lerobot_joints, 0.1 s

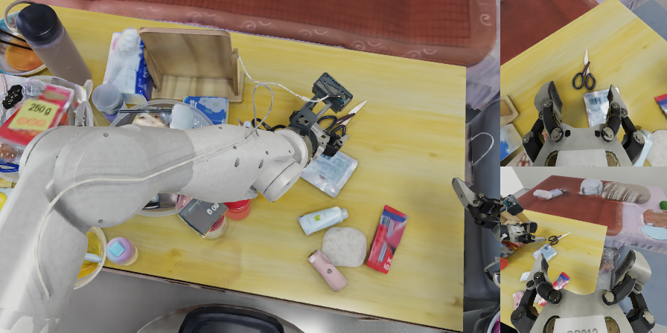R joints -107 -58 119 -127 -43 -16 48, 456 -342 237, 92 26 -29, 28 -96 1, 126. L joints -4 -97 51 -69 -48 18 14, 572 -92 89, 68 -45 -58, -56 -83 -2, 89. Camera 172 2 890, 33 6 -94, 17 -98 0
{"right_j1.pos": -106.7, "right_j2.pos": -58.3, "right_j3.pos": 118.5, "right_j4.pos": -126.5, "right_j5.pos": -43.5, "right_j6.pos": -16.1, "right_j7.pos": 48.3, "right_grip.pos": 100, "left_j1.pos": -3.6, "left_j2.pos": -96.8, "left_j3.pos": 50.8, "left_j4.pos": -69.5, "left_j5.pos": -48.2, "left_j6.pos": 18.0, "left_j7.pos": 13.8, "left_grip.pos": 71}

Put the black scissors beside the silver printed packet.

{"right_j1.pos": -106.7, "right_j2.pos": -58.3, "right_j3.pos": 118.5, "right_j4.pos": -126.5, "right_j5.pos": -43.5, "right_j6.pos": -16.1, "right_j7.pos": 48.3, "right_grip.pos": 100, "left_j1.pos": -9.0, "left_j2.pos": -92.0, "left_j3.pos": 46.4, "left_j4.pos": -78.9, "left_j5.pos": -47.5, "left_j6.pos": 21.6, "left_j7.pos": 13.2, "left_grip.pos": 71}
